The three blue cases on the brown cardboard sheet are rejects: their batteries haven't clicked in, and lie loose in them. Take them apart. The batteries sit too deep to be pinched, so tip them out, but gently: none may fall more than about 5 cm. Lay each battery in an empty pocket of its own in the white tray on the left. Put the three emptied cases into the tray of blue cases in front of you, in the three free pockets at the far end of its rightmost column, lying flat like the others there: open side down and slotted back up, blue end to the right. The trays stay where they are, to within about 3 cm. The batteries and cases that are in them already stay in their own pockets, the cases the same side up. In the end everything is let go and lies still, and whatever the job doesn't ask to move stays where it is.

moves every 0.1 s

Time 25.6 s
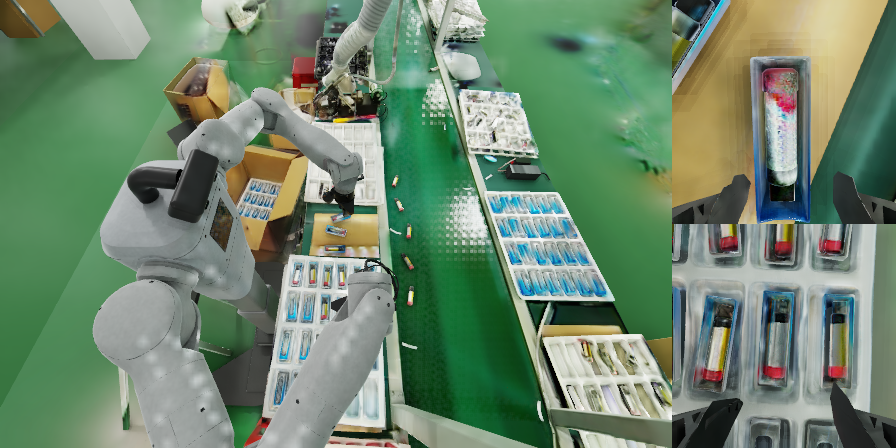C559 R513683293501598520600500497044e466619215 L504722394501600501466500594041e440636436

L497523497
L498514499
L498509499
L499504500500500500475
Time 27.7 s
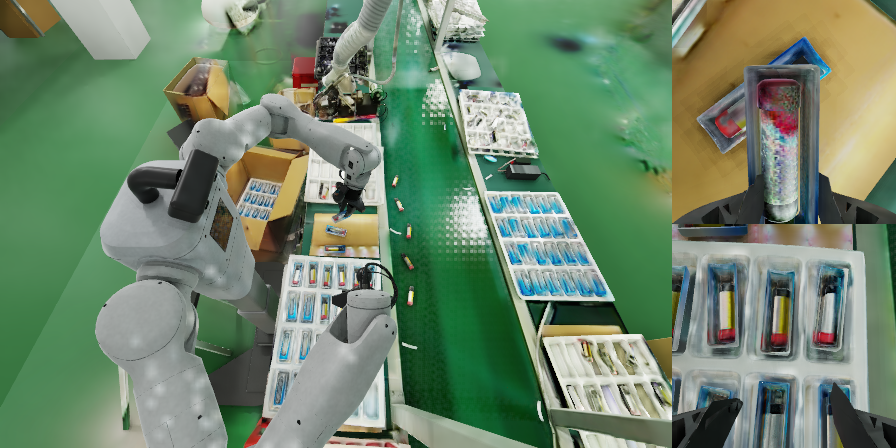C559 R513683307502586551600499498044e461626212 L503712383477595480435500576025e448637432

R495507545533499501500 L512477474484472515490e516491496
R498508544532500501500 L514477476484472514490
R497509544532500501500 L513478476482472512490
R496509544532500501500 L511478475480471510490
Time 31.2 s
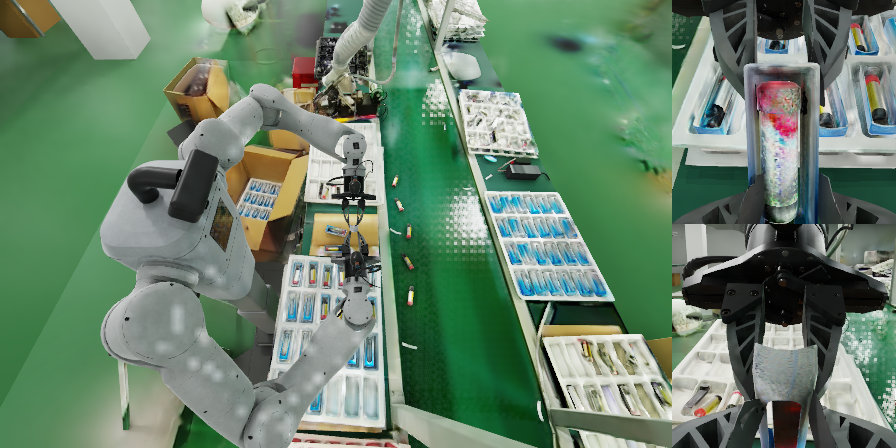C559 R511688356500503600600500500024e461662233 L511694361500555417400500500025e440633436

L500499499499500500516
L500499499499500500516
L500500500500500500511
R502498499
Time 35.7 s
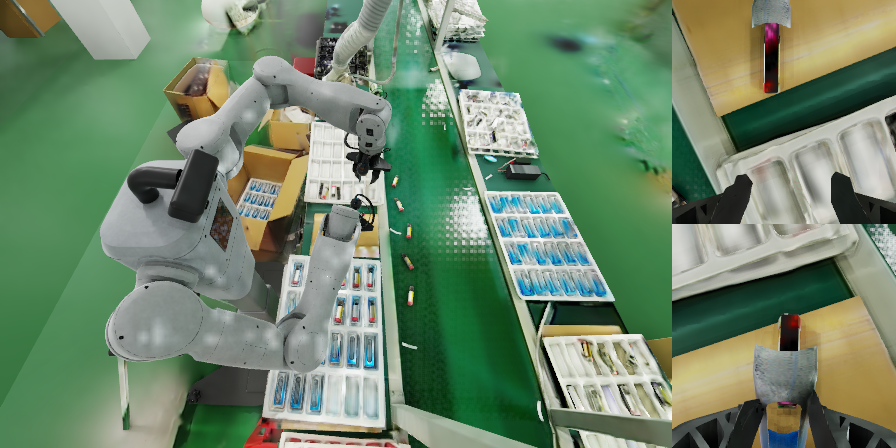C559 R515709380521580556593502462024e477659267 L523684401500600500407500537040e451612434

R495462478490500503490
R498457464486498502490e543414481 L500501499
R499457454484496502490e535404480 L500503499e501491499
R507465440483495501490e520402476 L500511496e503492498
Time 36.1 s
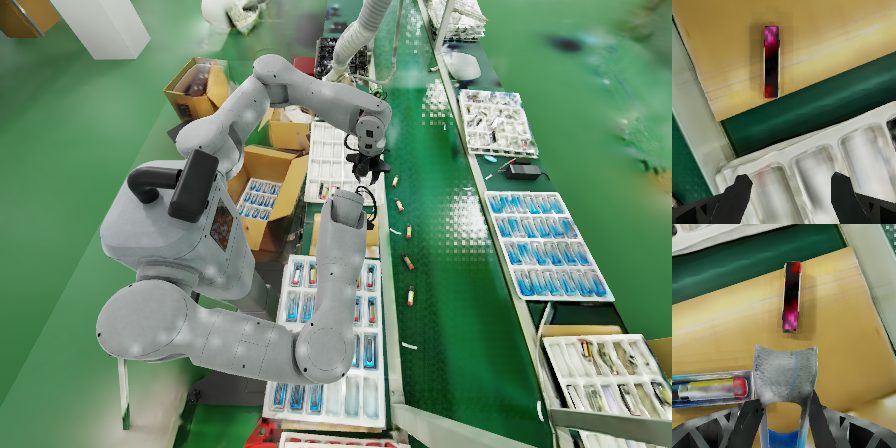C559 R511695365512591541594503465024e490630260 L522686401500600500407500537040e452611434

R511474434484495502490 L501515496
R510484430483495503490 L499525491
R510488429483494503490e487421489 L497535489500501501500
R510495427482494502490e484433496 L496539488
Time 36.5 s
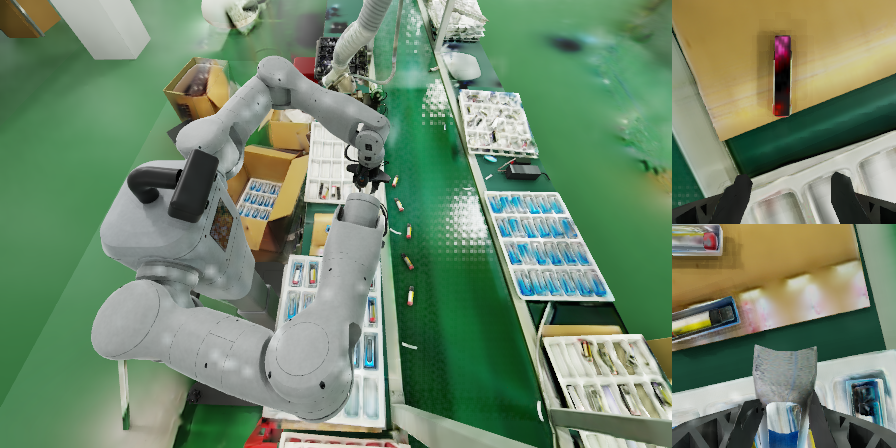C559 R513689337504598519596502474024e489598253 L523696397501600499407501538040e455612433

R511499425481496502490 L496540488
R508504426481496503490 L496536490501501501500
R507507427481496504490e489472504 L496531491
R506508427481496503490e490475509 L497521494
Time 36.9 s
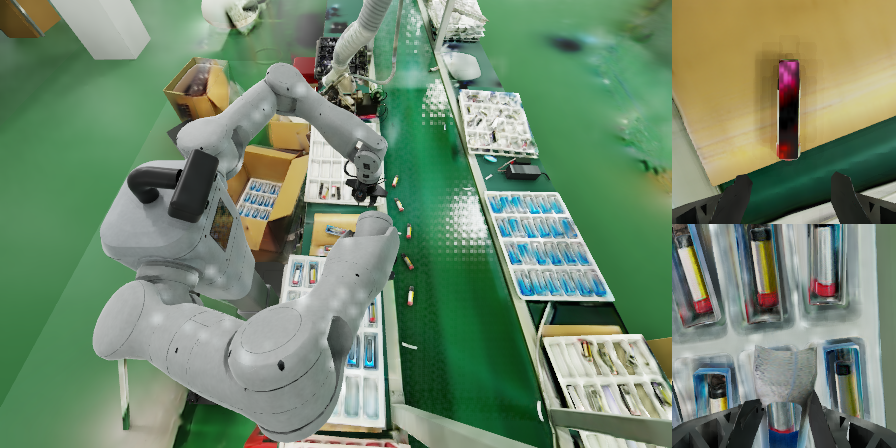C559 R516691307498600493598501480024e484584253 L522708393500600500408500539040e458615431

R507507428481495502490 L498513497
R505507428480495503490 L499506500
R505507428480496503490 L499503501
R506507429481496502490 L499502501
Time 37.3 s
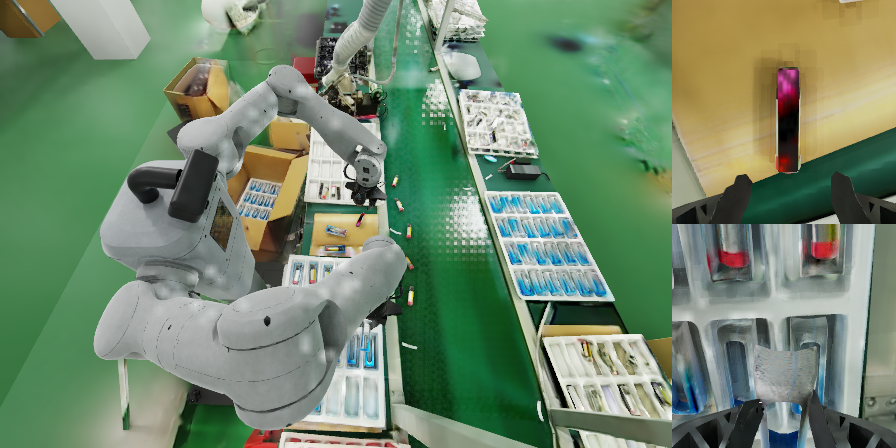C559 R518694278496594465599500488024e482578258 L522710392500600500408500539040e459616430

R505507429481495502490e499493519
R503506438483496502490e500495521
R504503445485497501490
R503502464491498500490
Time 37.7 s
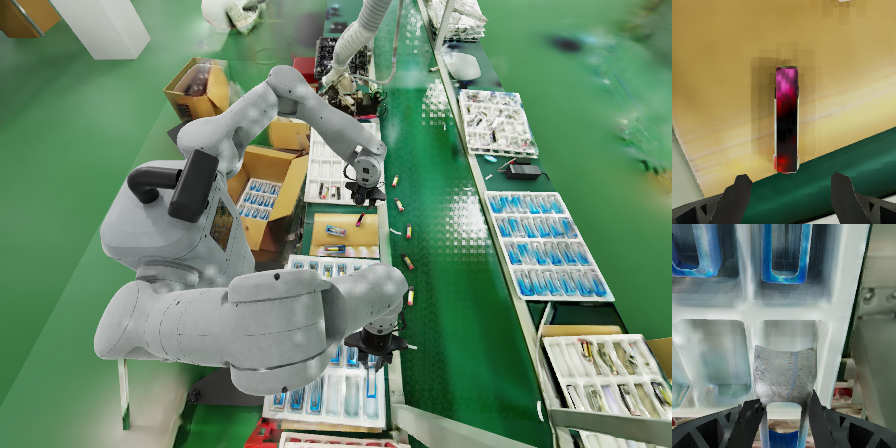C559 R519696254496584446600500493024e482577264 L522711392500600500408500539040e459616430

R501503480495499501490
R500502493e500499514
Re500498513
R502498499
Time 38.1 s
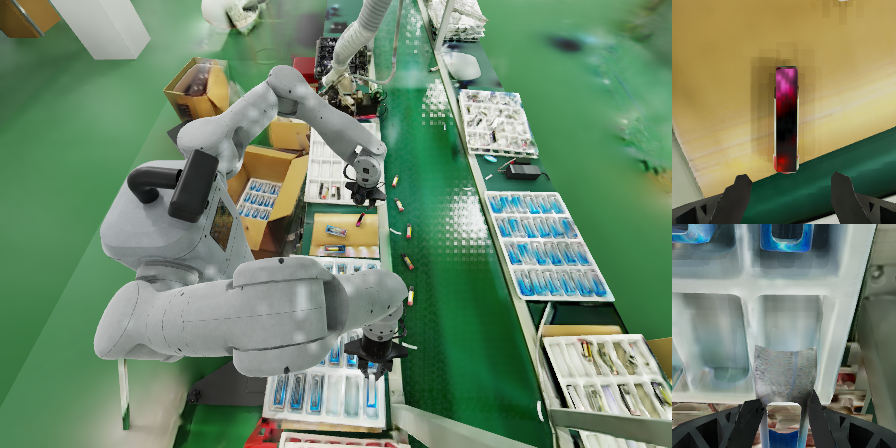C559 R519697251496582443600500493024e482577266 L522711392500600500408500539040e459616430

hold
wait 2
R501504498 L499506499
R501509495 L498512497
R500518491 L496523495
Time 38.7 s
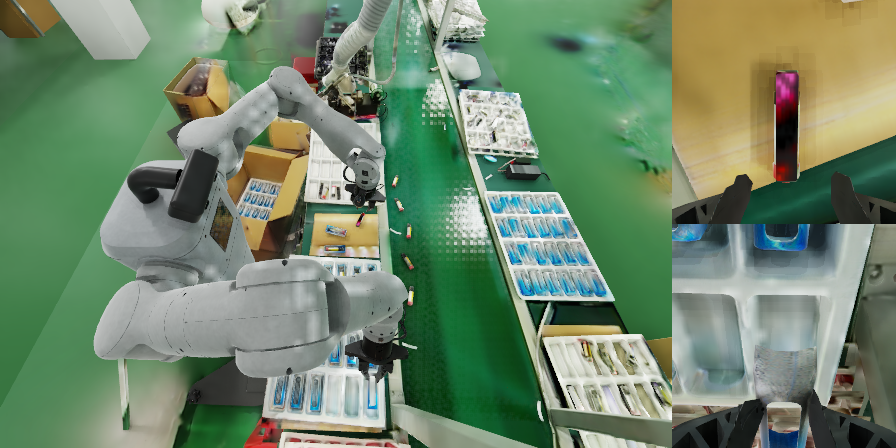C559 R520699249497582443600500494024e483579266 L522714392501600500408500538040e460617430

R500524488e508514505 L496531493
R499525489e508515509 L495532494
R500522490 L495529496
R499518495 L497520498
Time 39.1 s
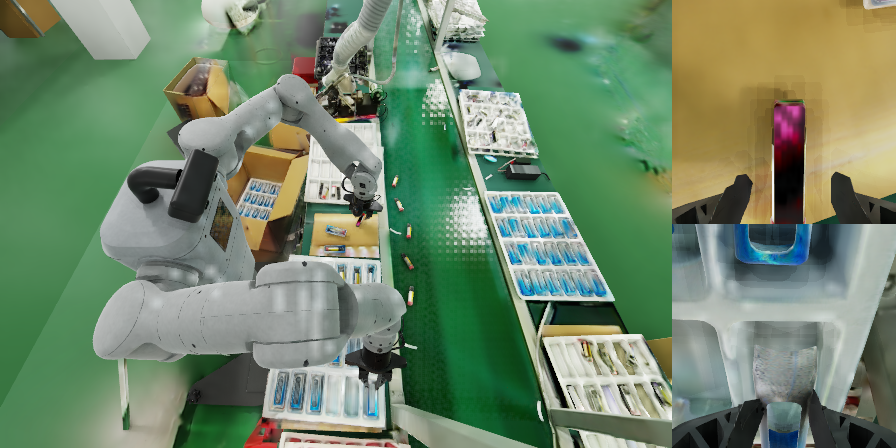C559 R520708246497582443600500494024e486584268 L521725390500600500408500538040e463621428

R498515498 L498514499
R499509499 L500507500500499500468e499507499
R499505499e501502511 L500503500500499500468e498506500
R500502499500501499514e500500511 L499501499499500500481
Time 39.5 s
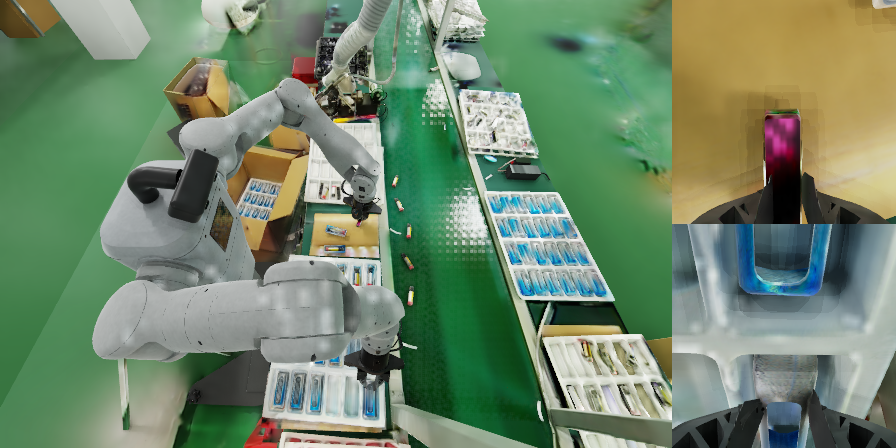C559 R519711245496582443600500494025e487587269 L521728390500600500407500538015e463623427

R501500499499500499507 L500500500500500500494
L500500500500500500494
L500500500500500500494
hold
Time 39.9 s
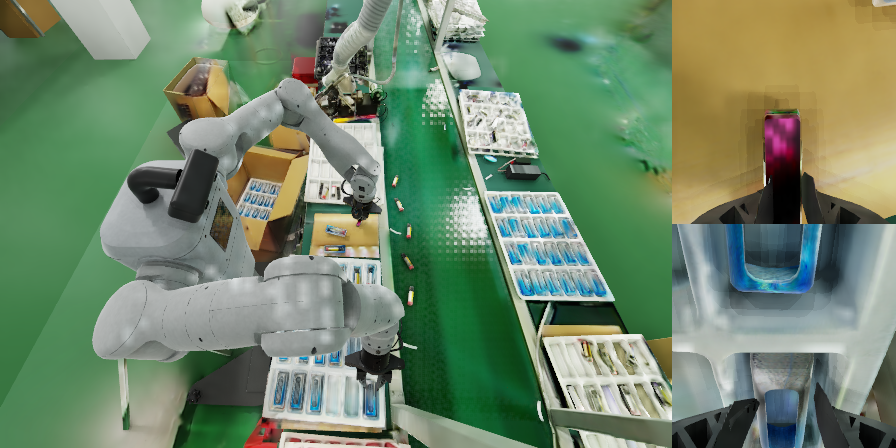C559 R519711245497582443600500494030e487586270 L521728390500600500407500538015e463623428

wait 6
R500496500 L500494500
R500492501 L500488500
R501481506 L499478506500498500490
R501472511 L498471512500496500490
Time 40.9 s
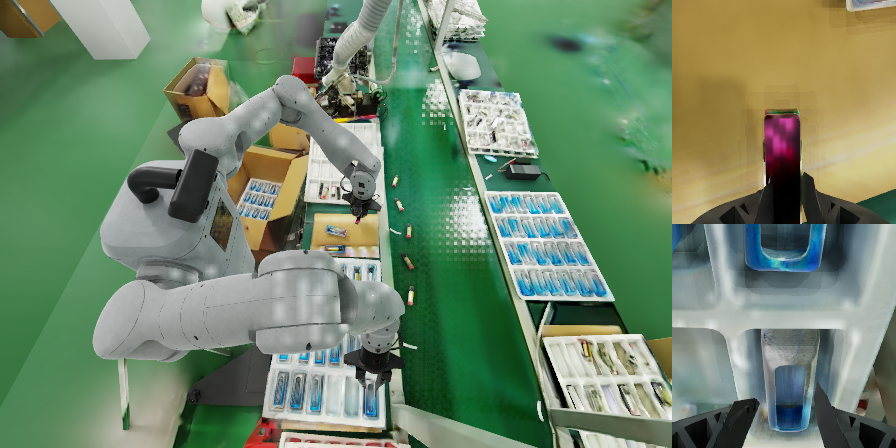C559 R519706246496582443600500493030e485582271 L519723391499600500407499537015e460621429

R502464522504499499500e482469512 L494472527500491499490
R501460530506499499500e478465509 L491477538500487499490
R499463539514499499514 L485483550500484499490
R496470548522499498514 L484486553500482499490
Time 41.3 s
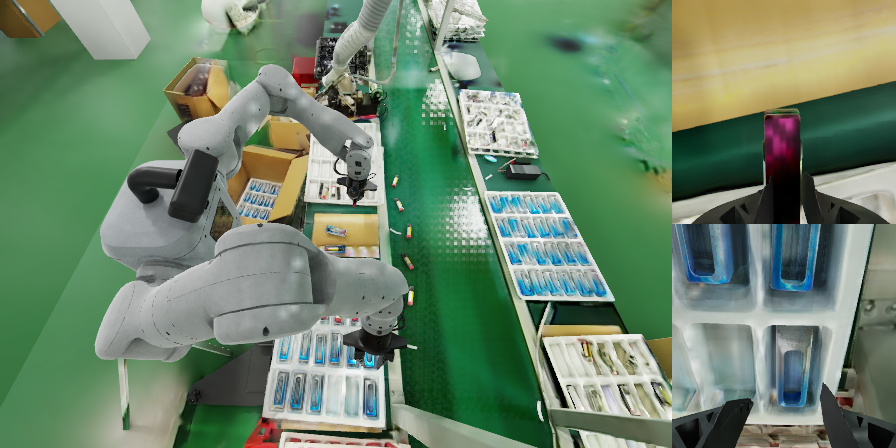C559 R518693260497589455600501494039e477570270 L514715407500600500402500520015e449618436

R493476553529499498508 L484494551500484500490
R491480556533498498500 L486500545500486499490e472503508
R491482554532499498500 L490510532500491499490e483505505
R491482553531499498500e482502446 L490520522500495501490
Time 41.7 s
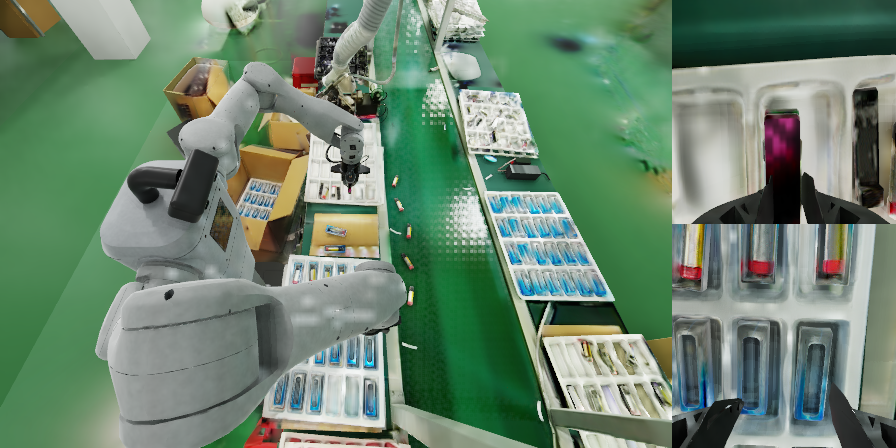C559 R514685282499600499600500496043e467563254 L510717422501600500400501504015e439618439

R493485543525499498500e488508454 L494523511
R495488534520499499500 L497523505
R498493519510499500500 L498517501
R500497505 L498513500
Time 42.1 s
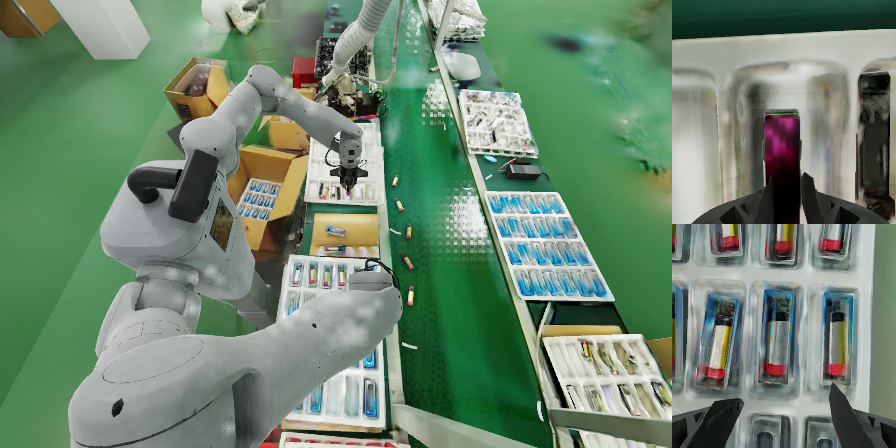C559 R513682293500598520600500497043e464565242 L509724425500600500400500503015e441620438

L500507500500499500514
L499503500500500500509
L500501500500500500506
hold
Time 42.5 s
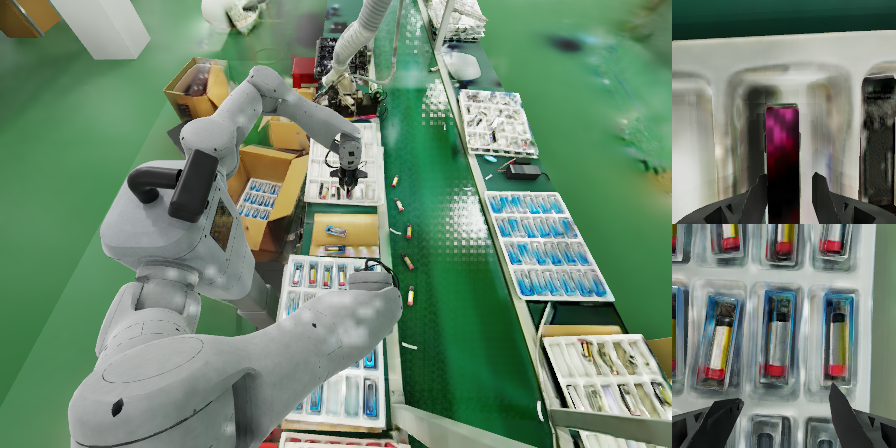C559 R512682293500598520600500497043e464565242 L509725424500600500400500503023e441620438

hold
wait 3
L500495500
L500490500
L500480496500503500500
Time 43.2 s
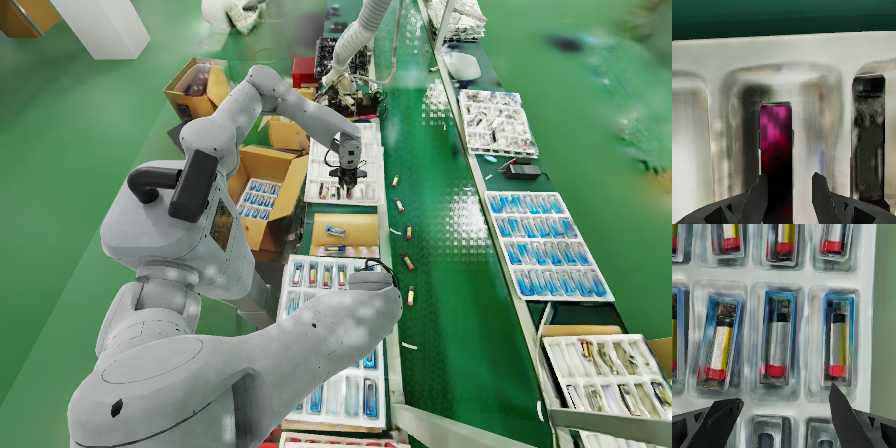C559 R512682293500598521600500497043e464565242 L508723424499600500400499503023e440620438

L501473491500506499500
L500474475500515498518
L497479463500523499518
L494485448500531500510
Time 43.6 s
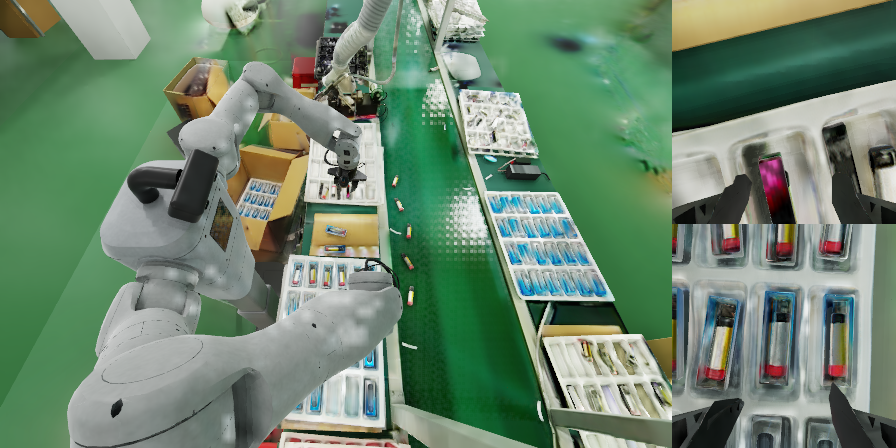C559 R512681293500598521600500497043e464565242 L506715413499600500404499528040e439618439

L493490440500536499500
L492492435499539499500
L490493437500539500500
L491493437500539500500e527511489
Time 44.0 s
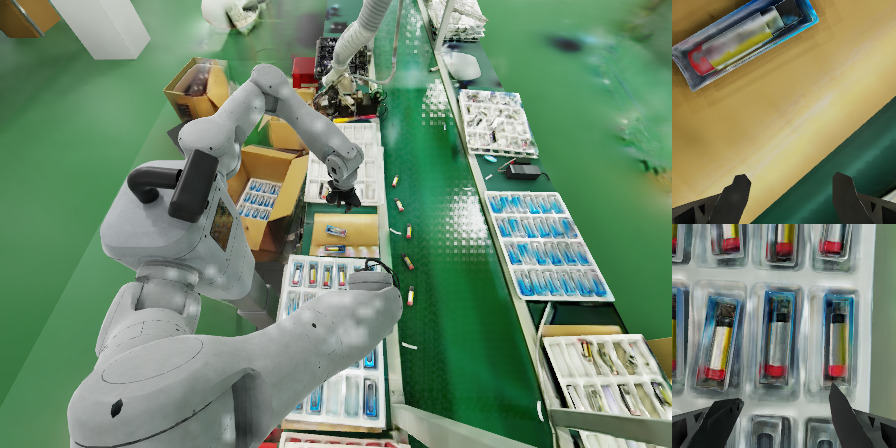C559 R512681293500598521600500497043e464565242 L503712388500600500433500574041e447619436

L491493435500539500500e532513486
L489496436500537501500
L489495438500537500500
L493495450500530499500
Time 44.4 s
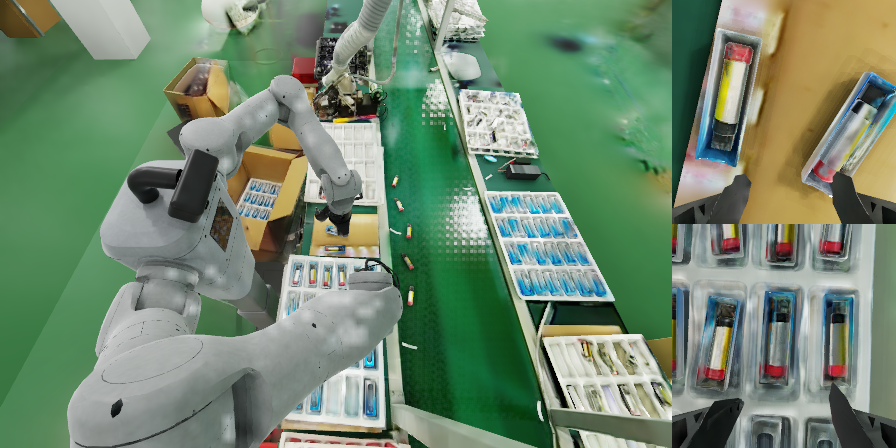C559 R512681293500598521600500497043e464565242 L499710364500600500479500598041e460623430

L495496460500524500500
L498497479500513500500
L501498493500504499500
hold
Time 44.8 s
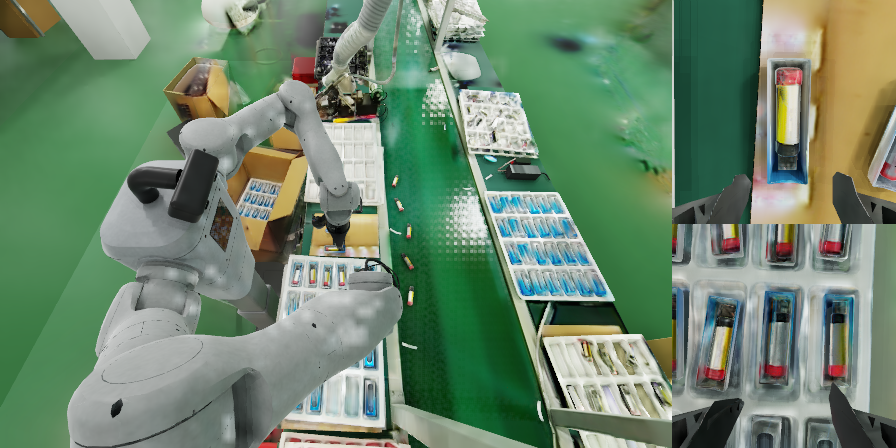C559 R512681293500598521600500497043e464565242 L498709356500600500495500600041e466624425

hold
hold
L500506501
L500512501
L497525501
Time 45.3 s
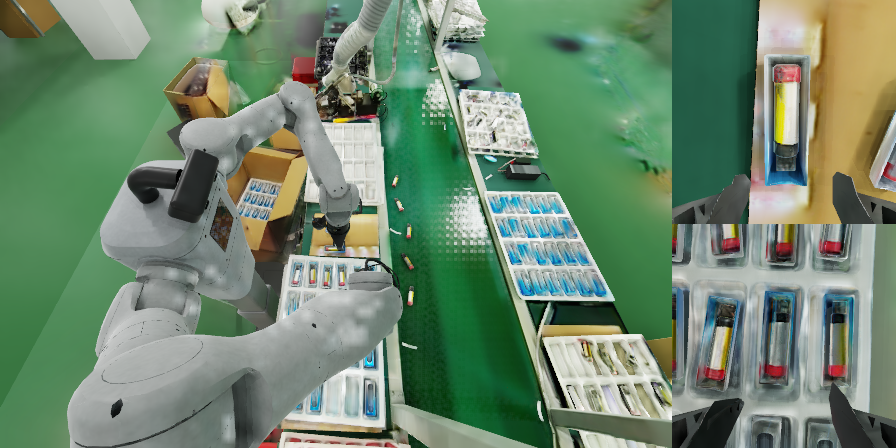C559 R512681293500598521600500497043e464565242 L498712356501600500495500600041e466625425

L497534501500501501500
L495535501
L496532501
L497523500
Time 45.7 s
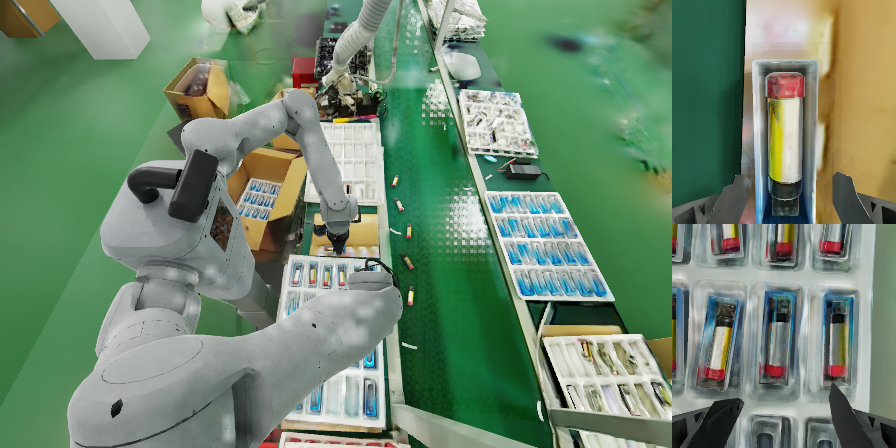C559 R512681293500598521600500497043e464565242 L498724357501600500496500600041e467629423

L497516500
L498508499
L499504500
L500502500500501500475
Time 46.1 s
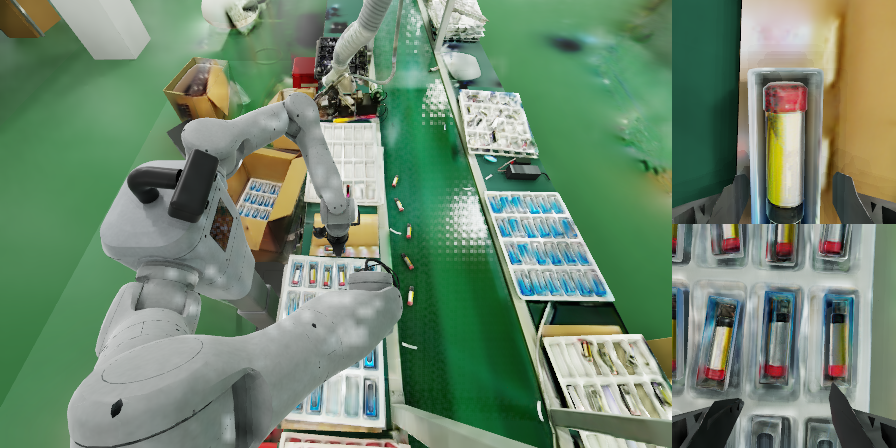C559 R512681293500598521600500497043e464565242 L498727357500600500496500600035e467631423

L499501500500501500475
L499501500500500500486
L499501500500500500492
L499501500500500500492
L499501500500500500492
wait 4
L499495500
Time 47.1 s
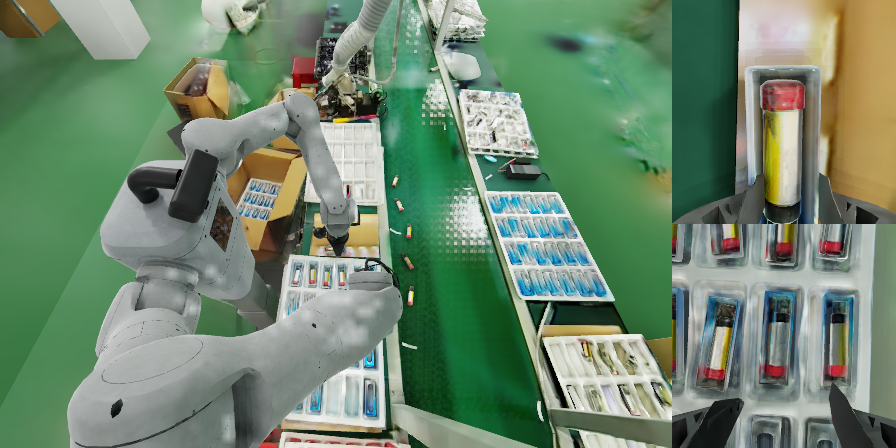C559 R512681293500598521600500497043e464565242 L497727357501600500496500600025e467630423

L499489500
L502478500500496503490
L505470501500492505490
R500501504503500500500 L510470502498484508490
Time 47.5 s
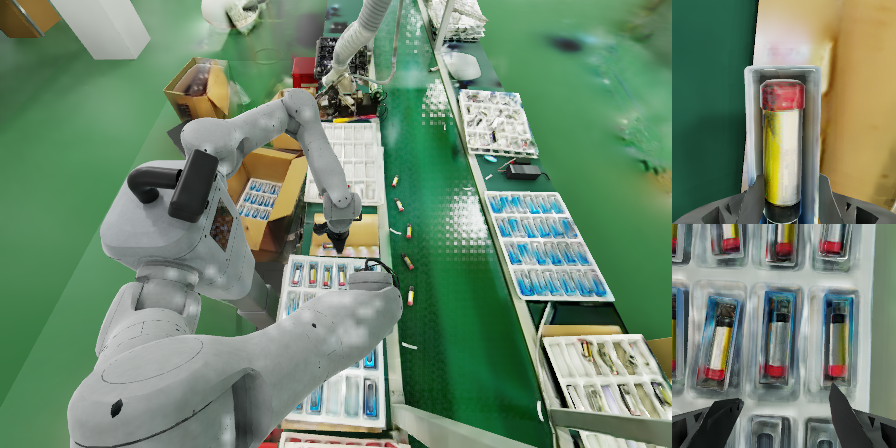C559 R513681293500598521600500497043e464566241 L496719356493600499488500599025e467628423

R500501507505500500500 L512473503497478512490
R499504517512500499500 L515477505495473515490
R499505527519500499500 L515479504493470517490
R495508537526500501500 L515481505491468517490
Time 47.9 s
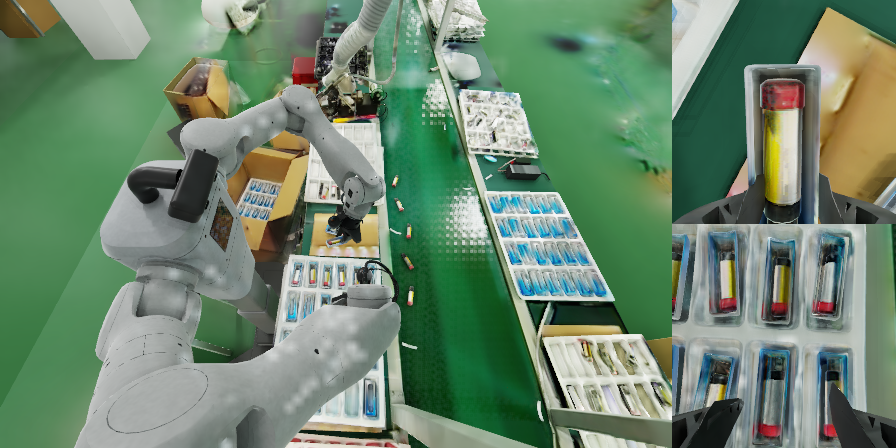C559 R513682302502591542600499498043e465572235 L500710357472595483450500587025e467626424

R496508544531500501500 L515482505490468515490
R496509545533500501500e514552470 L514483506488469514490e487495511
R497509544533499500500e516557477 L512483506485469513490e483496513
R496510545533500501500 L514483507484468511490
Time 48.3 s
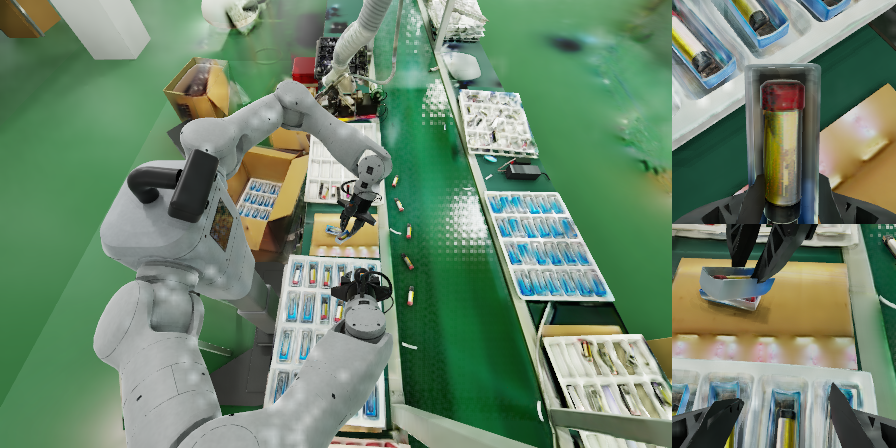C559 R512683321502560580600498499043e471591225 L505703358468581451417501556025e461625428

R497511545532500502500 L513483507483468510490
R497511543532499502500 L512484507482469508490
R497512543531499501500e521570516 L511484507482469506490
R497512536525500502500e514564517 L508488507486475504490
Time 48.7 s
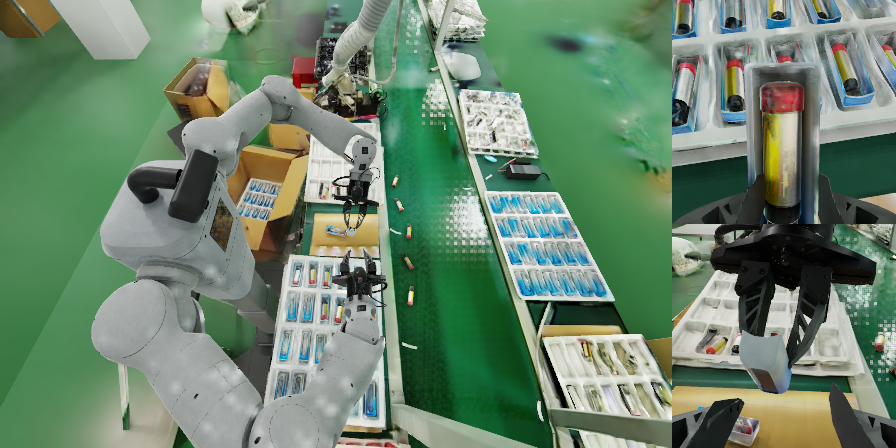C559 R512686339500519598600499500043e479615229 L510696359488562423401500515025e450625435

R497509529520500502500 L505491506488481502490
R499505517512500501500 L503493503493489500490
R499505509505500501500 L500497503497494500490
R500502503e496512498 L501497500
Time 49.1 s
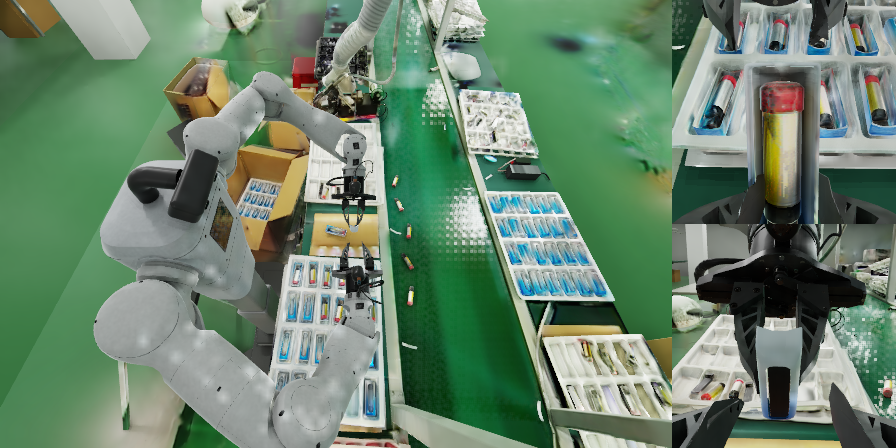C559 R511687345500504600600499500043e482627234 L511694361500555416400500500025e443624437

R499501502e496509496
hold
hold
hold
hold
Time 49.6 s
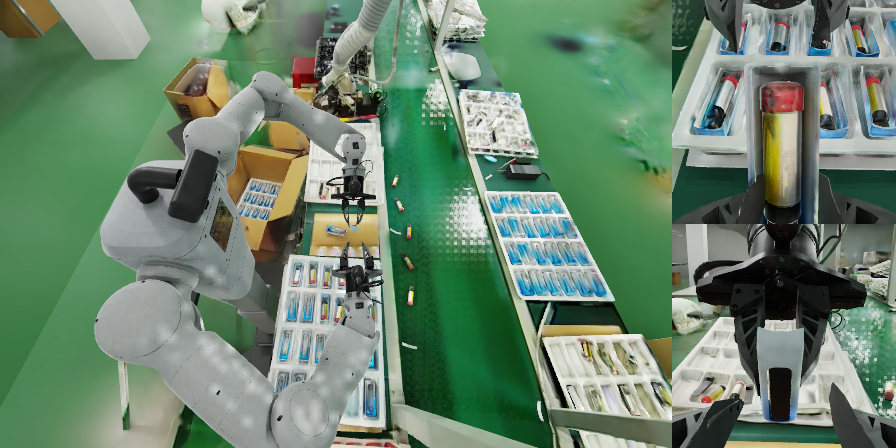C559 R511687345500503600600500500043e481629233 L511694361500555416400500500025e443624437

hold
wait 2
R500501505
R499501510
R498502519
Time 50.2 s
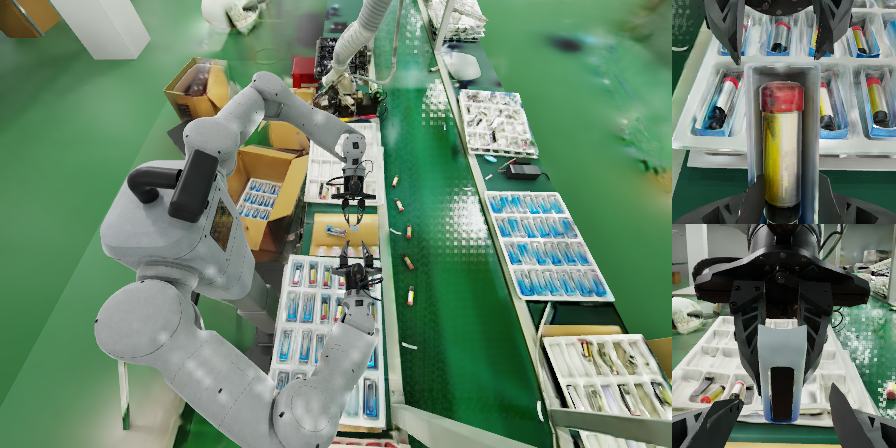C559 R511688348500504600600500500043e481630234 L511694361500555416400500500025e443624437

R498503524e502514510
R498503522e500515508
R500501517
R501500510501501500470
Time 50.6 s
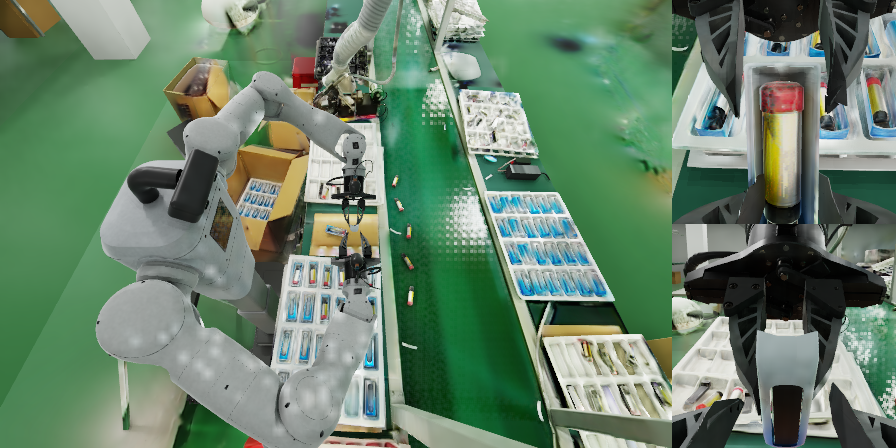C559 R511689356500504600600500500038e482634238 L511694361500554416400500500025e443624437

R500500505500500500470
R500500502500500500482
R500499501500500500492
R500499501500500500492
R499499501500500500492
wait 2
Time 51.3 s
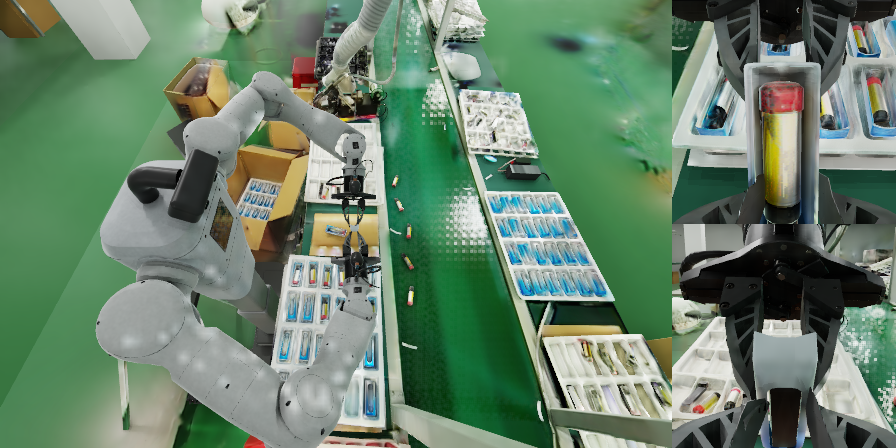C559 R511689356500504600600500500022e482634238 L511694361501555416400500499025e443624437

L500500499500501500516
L500500499500501500516
L499500500500500500511
hold
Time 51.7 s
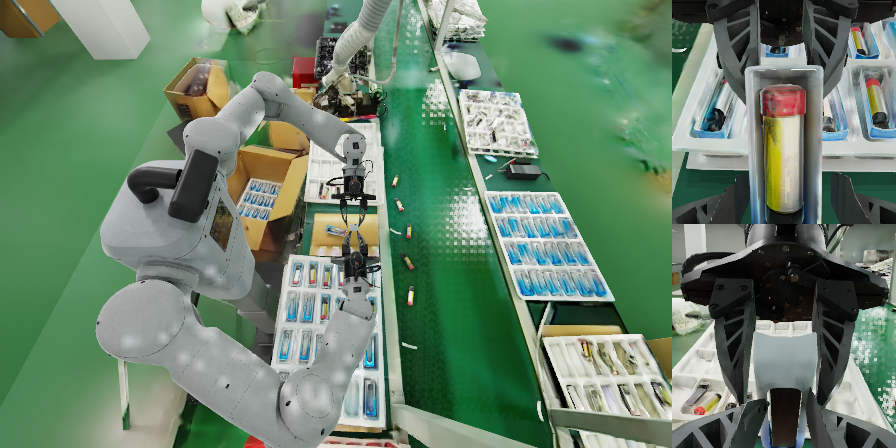C559 R511689356500504600600500500022e482634238 L511694360500554416400500500039e443624437

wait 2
L500500501
L500499502
L501494511502501500500
L501490519504502500500
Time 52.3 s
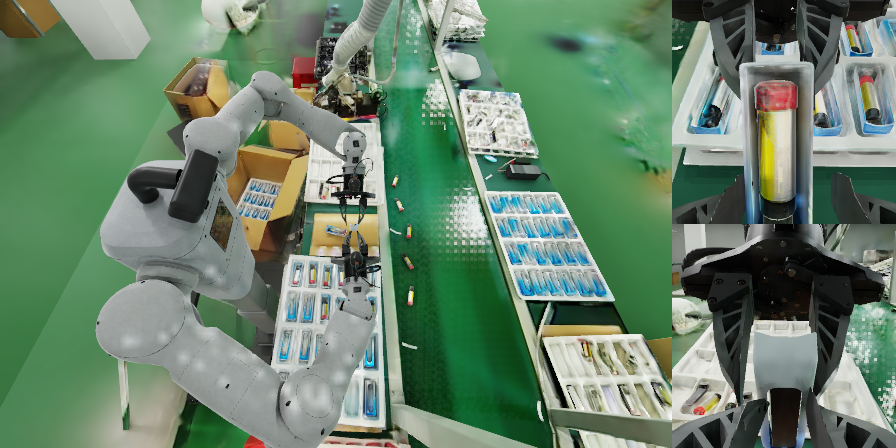C559 R511689356500504600600500500022e482634238 L511692363499556417400500501039e443623437

R501503503499502500490 L507487530511504499500
R502505507499503500490 L508487536517506499500
R501512516497507501490e499510504 L514486538524508497500
R502519522495512501490e499514507 L515489539529511496500
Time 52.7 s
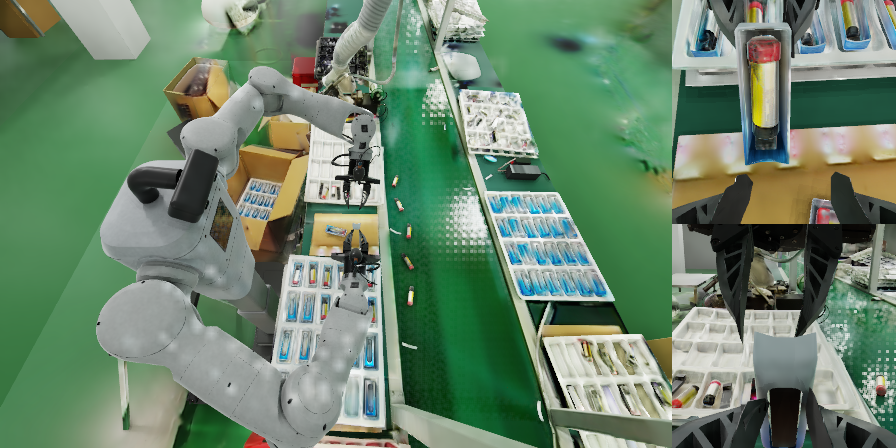C559 R513693361510507599600499490022e483636240 L513690378491578437401498512039e444620437

R500520529495515502490 L517488536529512493500
R500522533494516502490 L518488536529512492500
R499523532493514503490 L516489535529512492500
R499524529492512504490 L515489534528512492500
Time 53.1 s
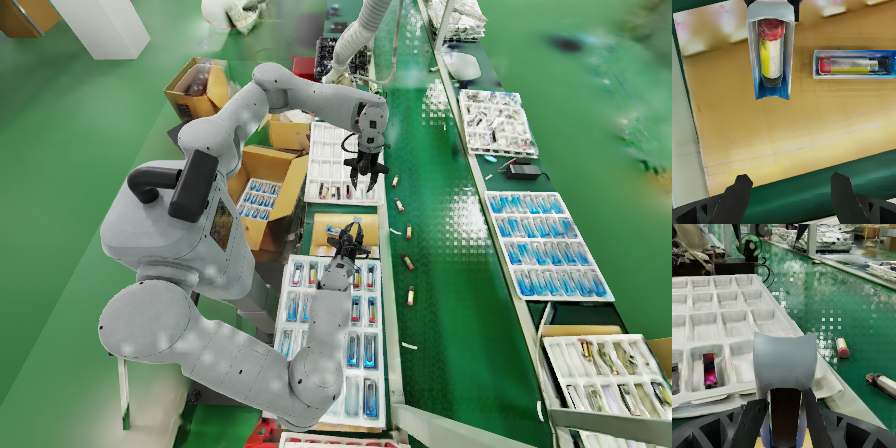C559 R515702373531518593595500468022e484642248 L520686395493597477404500528039e450616435

R501523521490508504490 L511492527523510493500
R501523515488505505490e501508515 L508493521518508493500
R505519509487503505490e502501511 L504496512510505496500
R503513509487501506490 L501498506504502499500
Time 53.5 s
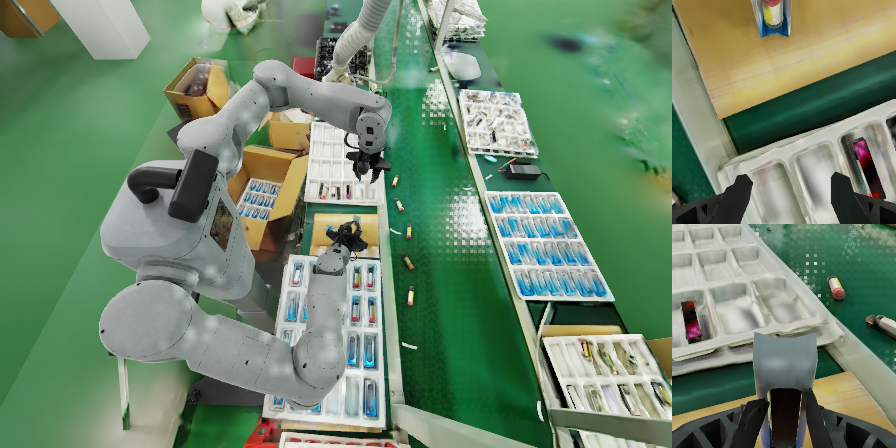C559 R515712378535537586593500462022e486643255 L523684402500600499407500537039e451614435

R505506509485500506490 L500500503
R506500509484500506490
R505496510484499506490 Le500491500
R504495509484499506490 Le500489500
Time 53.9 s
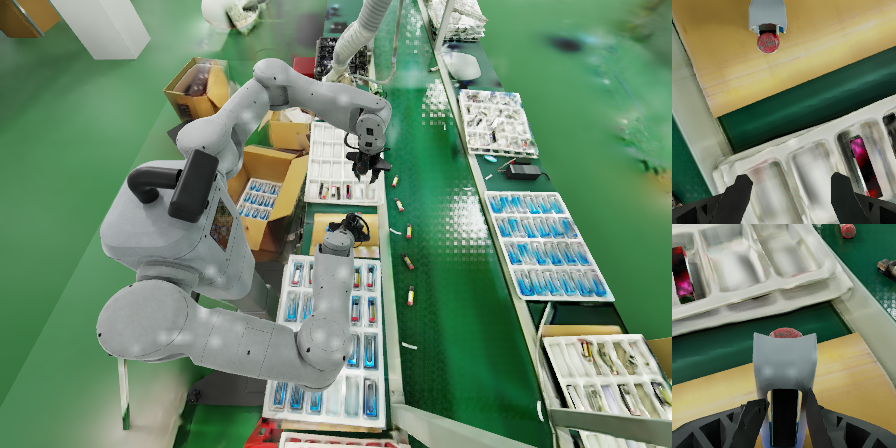C559 R516714381529560574593500463022e489636262 L522684402499600500407499538039e451613435

R505495506484500506490e506487519 L501497502
R504495503484500506490e504489519
R503496501488501504490
R503495500492501502490 L499502501
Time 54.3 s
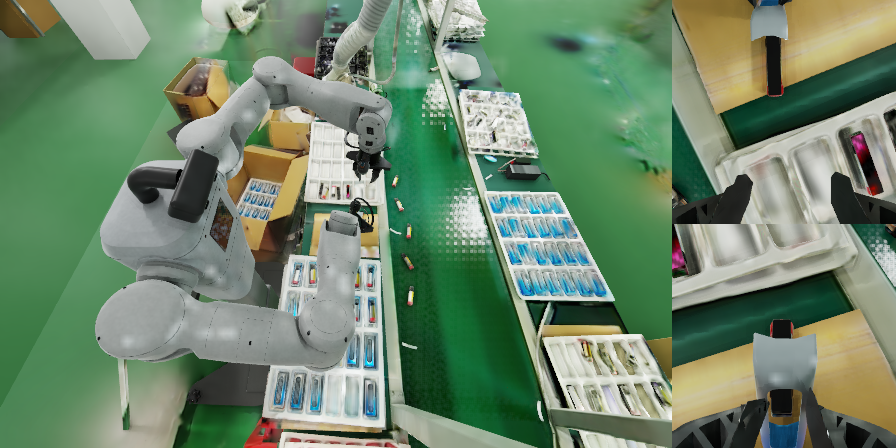C559 R516713382524576560593500463022e491632269 L522684403500600500407500538039e451612435

R501499499496500502490
R502498501 Le500492500
Le500493500
L501498500
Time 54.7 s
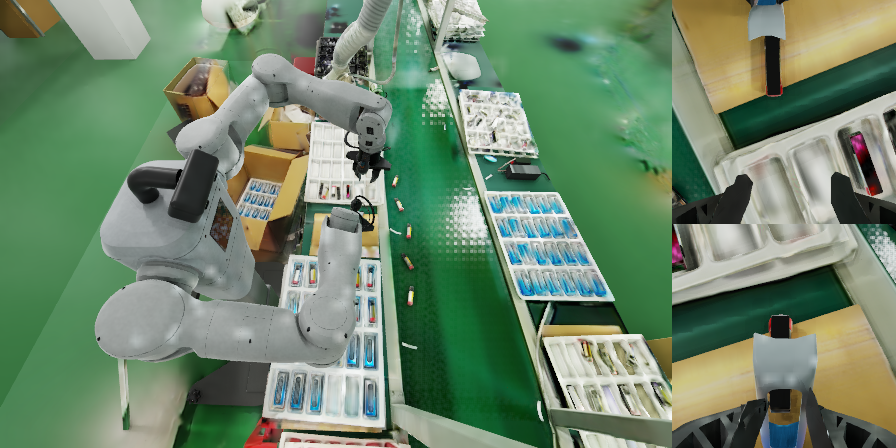C559 R517712382524578558593500463022e491631270 L523684402500600500407500537039e451610434

hold
hold
hold
hold
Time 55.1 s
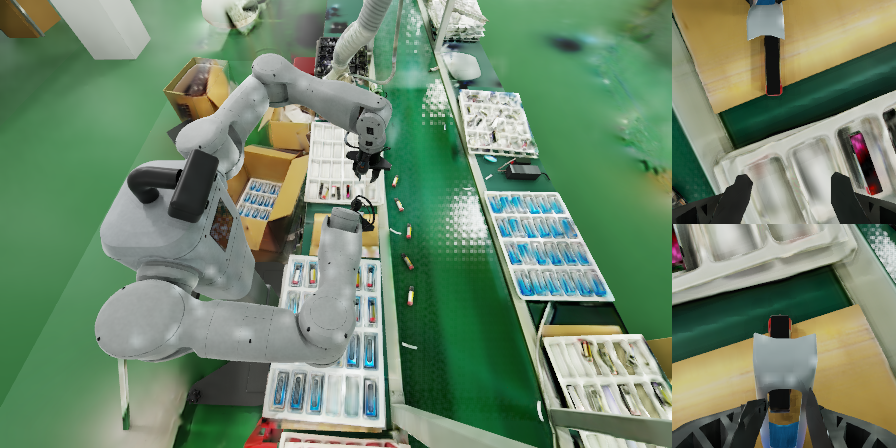C559 R517712382524578558593500463022e491631270 L522684403500600500407500537039e451610434

hold
hold
hold
R498494496498500501490
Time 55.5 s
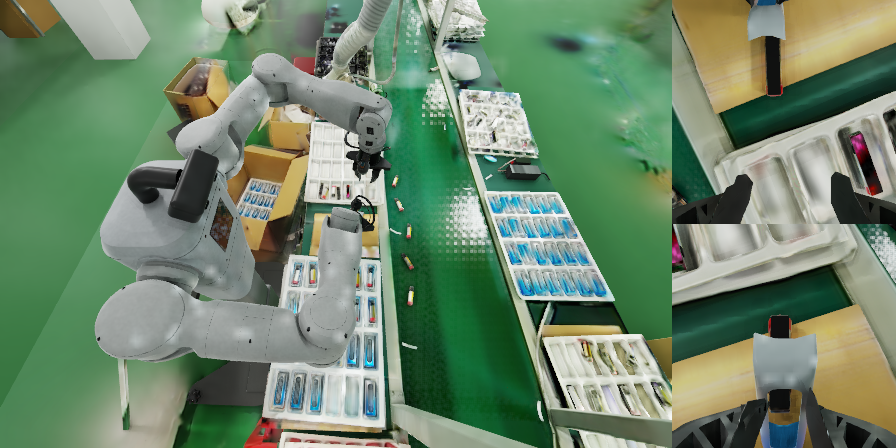C559 R516712381523578558593500463022e492630270 L523684403500600500407500537039e451610434

R497488492497500501490
R496472485494500502490
R492463477490500504490
R494457468488499503490 L500501500
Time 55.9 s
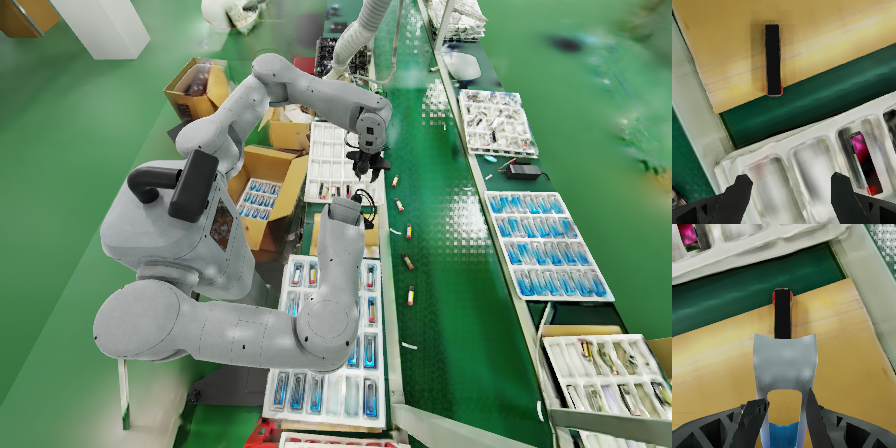C559 R513702373518586548593501463022e492622266 L523684403500600500407500537039e451610434

R494460459487497504490 L500503500e500491499
R497468447486496504490 L500511497e502492498
R498475439486495504490 L501515496
R498484433485494504490 L499525491
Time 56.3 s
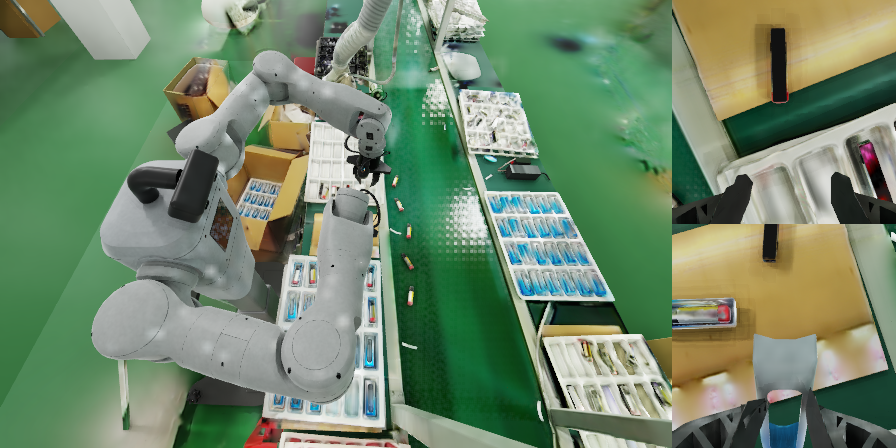C559 R511690351509595530595501469022e491607256 L523689401501600499407501537039e453609434

R498490431484494504490e486447481 L497535490
R499497428482495504490e483437492 L495539489501500501500
R504500424481495502490 L495540489
R502505424481496502490 L495536490
